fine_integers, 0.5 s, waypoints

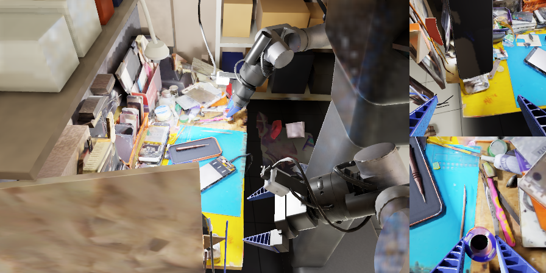R 278 -257 76, 49 0 -87, 0 -100 -1, 39. L 241 223 166, 80 -12 -59, -16 -99 0, 102. Camera 321 572 742, 3 -72 -69, -100 -4 0
27788,-25690,7599,-30343,85,-7991,3866,24070,22319,16552,27362,-2176,13870,10217

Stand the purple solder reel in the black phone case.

34127,-15062,7626,-30338,96,-8044,2696,24085,22334,16553,27358,-2172,13875,10335
